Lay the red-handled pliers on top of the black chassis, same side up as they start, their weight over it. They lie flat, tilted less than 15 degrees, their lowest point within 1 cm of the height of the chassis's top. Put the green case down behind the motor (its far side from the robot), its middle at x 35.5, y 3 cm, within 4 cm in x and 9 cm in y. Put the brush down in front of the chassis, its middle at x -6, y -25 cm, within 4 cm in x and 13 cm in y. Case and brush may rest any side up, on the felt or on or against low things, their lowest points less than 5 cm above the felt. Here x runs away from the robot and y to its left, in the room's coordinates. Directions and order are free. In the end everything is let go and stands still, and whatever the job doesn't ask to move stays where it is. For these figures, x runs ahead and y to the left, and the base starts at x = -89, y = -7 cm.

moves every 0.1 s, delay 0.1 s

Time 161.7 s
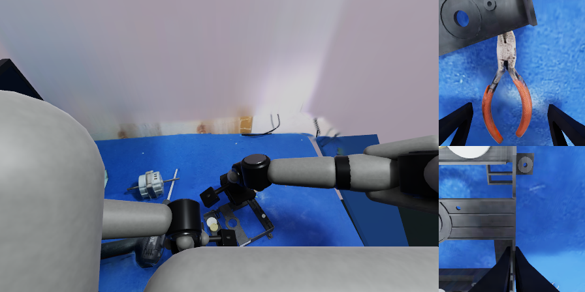C547 R513657336500600499456501590003e581566298 L483660297500600499512500401072e424560279

L500502503
L500502503
L501502502
L500502502
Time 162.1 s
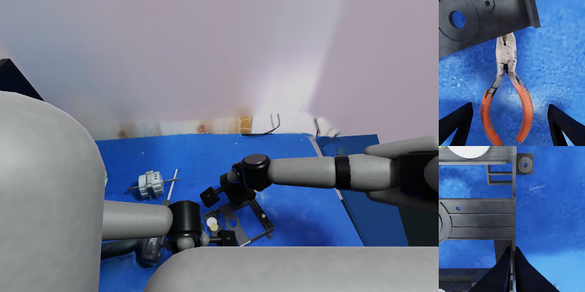C547 R513657336500600499456501590003e581566298 L483661297499600500512500401072e424560279

L500500500
hold
L500499500
L500498499
L499498499
L499498499
L498498499
L498497500
L498498500500500501460
L498498500500500500460
L499498500500500500460
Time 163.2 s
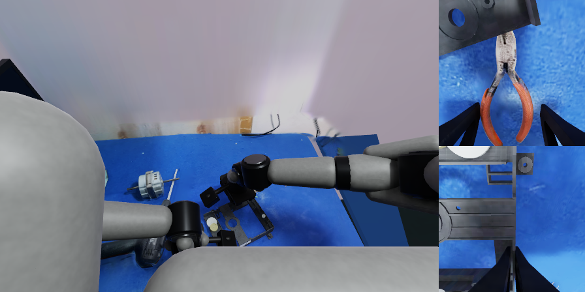C547 R513657336500600500456500590003e581566298 L482661297499600500512500401046e424560279

L499498500500500500460
L499498499500500500460
L499498499500500500460
L499498499
